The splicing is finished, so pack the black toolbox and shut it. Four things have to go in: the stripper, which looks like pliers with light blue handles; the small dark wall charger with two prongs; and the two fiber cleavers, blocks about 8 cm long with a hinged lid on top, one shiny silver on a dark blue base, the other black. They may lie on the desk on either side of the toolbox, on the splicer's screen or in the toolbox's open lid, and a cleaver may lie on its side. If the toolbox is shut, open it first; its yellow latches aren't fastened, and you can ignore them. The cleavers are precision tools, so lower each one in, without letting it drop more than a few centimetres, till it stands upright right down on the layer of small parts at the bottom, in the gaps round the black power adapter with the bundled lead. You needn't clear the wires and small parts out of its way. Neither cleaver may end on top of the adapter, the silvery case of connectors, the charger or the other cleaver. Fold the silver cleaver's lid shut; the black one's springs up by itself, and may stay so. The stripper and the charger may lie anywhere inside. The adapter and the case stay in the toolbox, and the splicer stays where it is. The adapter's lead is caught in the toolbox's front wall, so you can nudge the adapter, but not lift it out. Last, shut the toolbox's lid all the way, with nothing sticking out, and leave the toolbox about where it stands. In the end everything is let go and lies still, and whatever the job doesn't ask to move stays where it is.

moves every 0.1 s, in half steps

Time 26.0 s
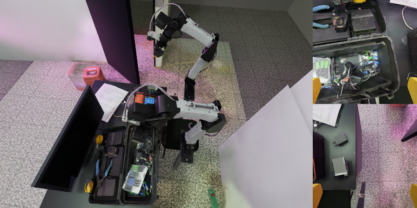C559 R499669454451587506513501599094 L478671320454588509517499599094

R519500528500514500500 L503516545499498496500
R535500558500528500500 L506532591500496492500
R550498577500538500500 L511544618500492490500
R558492577502540502500 L512542615500482492500
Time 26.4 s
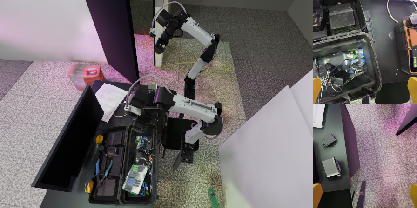C559 R503670462453588512526501597094 L479676335459591512523498597094

R561490575502540502500 L513544611497476493500
R561492575502540502500 L509548610497474493500
R555494570502536502500 L509556610495472493494
R552494565502534502500 L509556610495472495494
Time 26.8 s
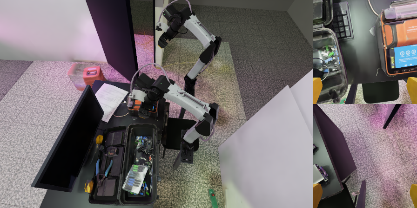C559 R514670477458588524551501586094 L484685359465593508520499598090

R546494556502530502500 L511556610496472497495
R539494551502526502500 L511556610498474500500
R530494543502520502500 L515554611498474502500
R523494539502518502500 L516552613498476502500
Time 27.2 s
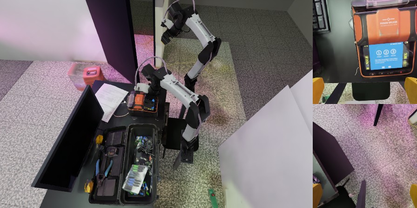C559 R521670484462588530563501578094 L488695376469595503515501599087

R515494529504512503500 L513546619501476504495
R508492524504508503500 L510538624506476509495
R503490517504506503500 L514540625506478511500
R500490512 L516542625506480509500
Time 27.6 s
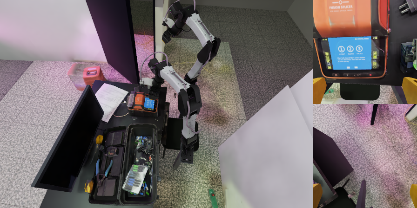C559 R523671487464588531567501574094 L494707398471596498509505600083

R498490510 L515544619506480509500
R498488508 L515544611508480510500
R498488508 L511538598508482512500
R498488508 L507534589508484512500
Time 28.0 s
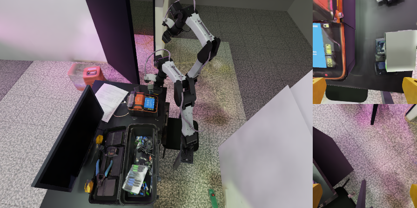C559 R523671487464588531567501574094 L498717415471595496503505600083

R498488508 L502528574508486510500
R499488506 L500522561506488509500
R499490504 L497512548506490509500
R500492502 L497506538504492509500
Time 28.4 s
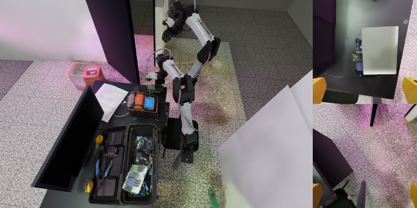C559 R523670488463587532567501574094 L500722423469595497498503600083

R500496502 L495500526505494507500
L495496517503496507500
L493494513503496507500
L493494513503498507500
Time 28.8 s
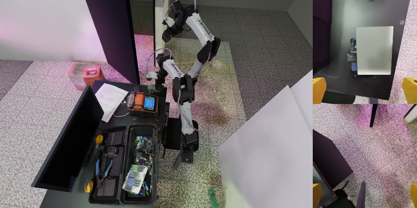C559 R523669488463587533567501574094 L500723424469595497497502600083

L494494511501498506500
L494494509501498506500
L496496509501500506500
L497498504
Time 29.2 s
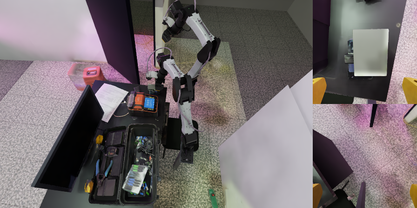C559 R523669488463587533567501574094 L499722426467594498496501600083

hold
hold
hold
hold
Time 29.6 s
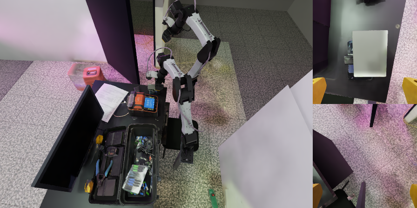C559 R523669488463587533568501574094 L499722426466594498496501600083

hold
L492522500
L486540499
L485548493
L489556482493500496500
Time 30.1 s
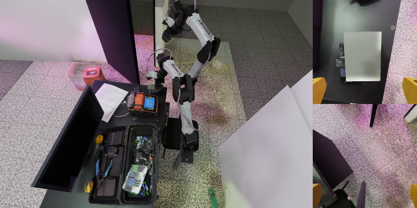C559 R523669488463587533568501574094 L498724428465594501496498600083

L487554481493500496500
L483548480493500496500
L486538479493502496500
L488534479493502496500
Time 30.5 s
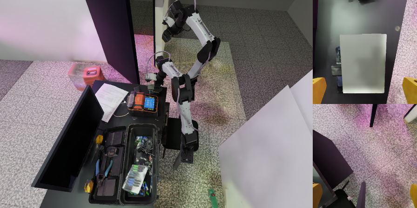C559 R523669488463587533568501574094 L497730428465594500496499600083

L489534482493502496500
L489536482493502496500
L489538482493502496500
L490538480493500496500
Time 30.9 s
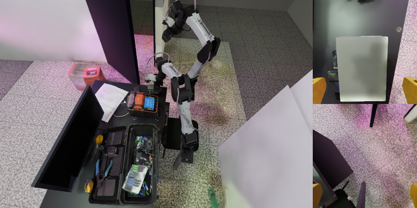C559 R523669488463587533568501574094 L496732428465594500496499600083

L490532480493500496500
L492526480493500496500
L494522480495502497500
L493520482495502497500
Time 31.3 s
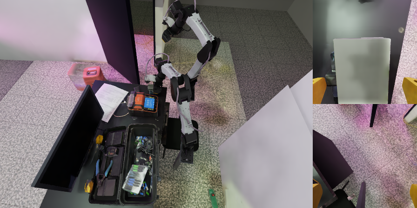C559 R523669488463587533568501574094 L496733428465594499496499600083

L494520480495502497500
L494516480495500497500
L495512485
L499504494
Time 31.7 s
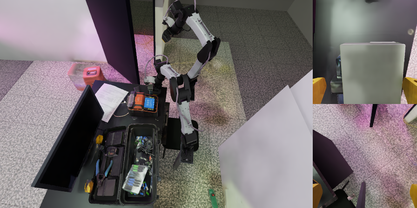C559 R523669488463587533568501574094 L495736426466594497496501600083

hold
hold
hold
hold
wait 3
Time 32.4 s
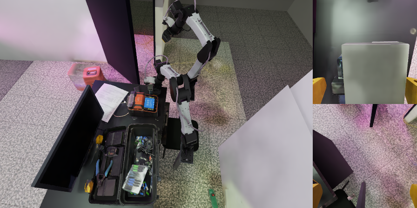C559 R523669488463587533568501574094 L495736425466594497496502600083

L502498500502500500460
L502498500502500500460
L502496498500500500460
L502496498500500500460
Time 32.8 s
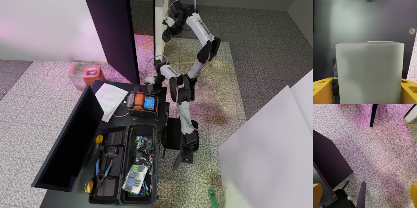C559 R523669488463587533568501574094 L495736425466594497496502600059

L502496498500500500460
L502496498500500500460
R482510488500482500500
R465522479498466498500
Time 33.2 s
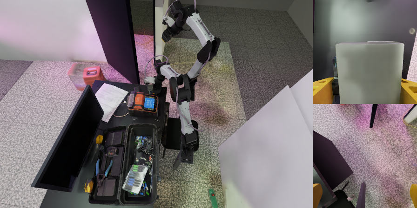C559 R522669489462586533567500575094 L495736425466594497496502600059

R454534466497452495500 L500474498
R443548456493442493500 L500450498
R442556452491438492500 L501418496503512496490
R443556450491438492500 L496386501509522496490
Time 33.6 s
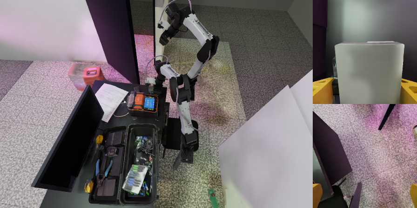C559 R514673485457587523547499588094 L497735421471595490499510600059

R445556448491436492495 L490354500517536497490
R445556446493436493495 L483328493523546498490
R445558446493436495494 L477318473525552499490
R448558445493436495500 L476330455521556498490
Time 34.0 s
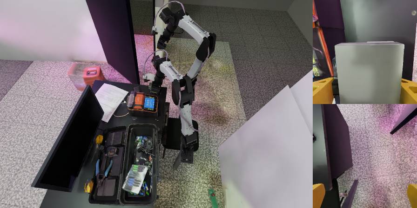C559 R507678481455589512524499597088 L498720416477597497516507599059

R450558443491436494495 L477356432515558497490
R450558443493434495500 L478380416509560494490
R450558441493434496494 L479402400505562493490
R451558439493436496500 L476412395507562495490
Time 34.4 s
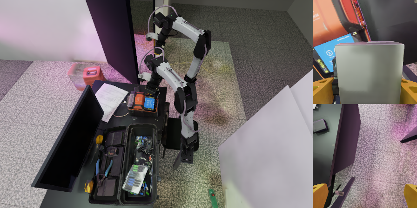C559 R497685475456590496492501600080 L493702398486599505543502590059

R453558438493436496494 L473420391511564498490
R455558438493436496500 L473426387512566500490
R457560439493436496495 L474436383512568502490
R457560439493436496500 L474444383513568505490
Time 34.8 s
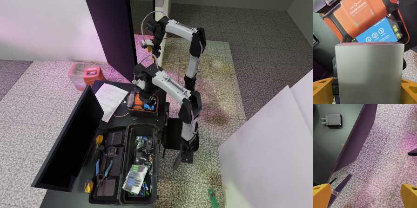C559 R490692469460590484467502594074 L489694379491599508561499579059

R457558439492436498494 L476454383515570507490
R457552439494436501500 L478460384515570509490
R455548440495436505494 L484468385516572511490
R453542440495436507500 L486472385517572516490
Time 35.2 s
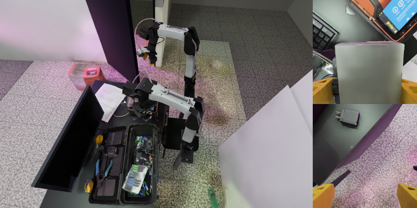C559 R482702461471591470439506579066 L484691352496599514581495559059

R452540442495436507495 L487482389519574518490
R455540440495436507500 L488488394519576518490
R457544439495436507495 L488502418521574518490
R461544437495436507500 L488514438523572519490
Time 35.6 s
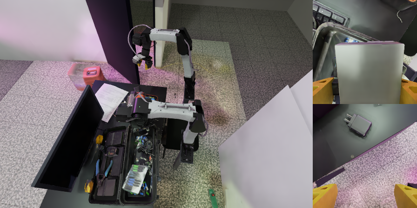C559 R474710455480591463419506558060 L482693331498598520594495535059

R463546438493436507500 L488524469523564517490
R463546438493436505500 L484530487524556515490
R465548438493438505500 L477530502522546513490
R470550437493438505500 L476528506522536511490
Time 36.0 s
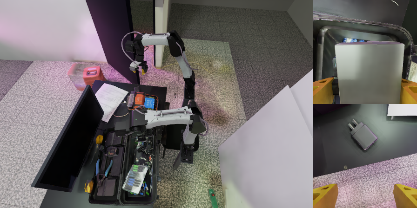C559 R467718448490590458405504532059 L482699326502596527599495510059

R476548438493440505500 L480518508520528510490
R479546443491442506500 L482510511518520510490
R486542448491448504500 L481500513515512509490
R489538453491452504500 L481494513513508509490
